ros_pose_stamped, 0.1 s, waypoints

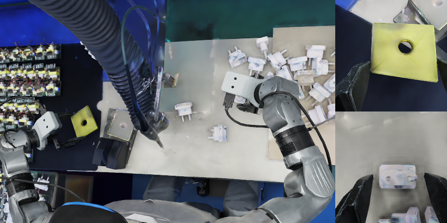R 301 -131 20, 14 51 -85, 96 -29 -1, 56. L 210 315 58, 34 -56 -76, -84 -54 2, 69. Camera 153 -200 860, 12 30 -95, 4 -95 -29
right_pose: {position: {x: 0.3008, y: -0.1306, z: 0.0200}, orientation: {x: -0.772, y: -0.573, z: -0.217, w: 0.169}}
right_gripper: {position: 0.0558}
left_pose: {position: {x: 0.2099, y: 0.3149, z: 0.0582}, orientation: {x: 0.824, y: -0.448, z: 0.299, w: 0.176}}
left_gripper: {position: 0.0695}

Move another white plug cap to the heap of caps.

right_pose: {position: {x: 0.2965, y: -0.1360, z: 0.0515}, orientation: {x: -0.776, y: -0.569, z: -0.215, w: 0.167}}
right_gripper: {position: 0.0569}
left_pose: {position: {x: 0.2121, y: 0.3109, z: 0.0573}, orientation: {x: 0.803, y: -0.494, z: 0.273, w: 0.193}}
left_gripper: {position: 0.0647}
